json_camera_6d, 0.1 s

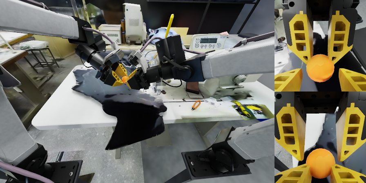R -34 -46 411, -88 15 45, 26 -64 72, 20. L -61 -53 415, 80 57 21, -26 63 -73, 45. Camera 428, 2 -74 -67
{"right": {"position": [-0.034, -0.046, 0.411], "rotation": [-0.396, -0.756, -0.522, 0.265, -0.638, 0.723], "gripper": 0.020}, "left": {"position": [-0.061, -0.053, 0.415], "rotation": [0.547, -0.527, -0.650, -0.256, 0.634, -0.730], "gripper": 0.045}}

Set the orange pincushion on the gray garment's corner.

{"right": {"position": [-0.035, -0.046, 0.411], "rotation": [-0.396, -0.755, -0.522, 0.265, -0.638, 0.723], "gripper": 0.016}, "left": {"position": [-0.061, -0.053, 0.415], "rotation": [0.546, -0.526, -0.652, -0.257, 0.635, -0.728], "gripper": 0.039}}
